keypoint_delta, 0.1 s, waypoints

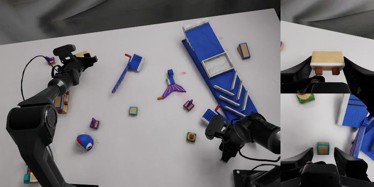R 226 802 162, -1 100 0, 55 0 84, 48. L -329 766 528, -6 58 81, 97 -15 18, 63. Camera 843, -9 91 41, 99 10 0

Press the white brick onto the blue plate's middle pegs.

R499500500505501503501500495 L488477468457512490540508496
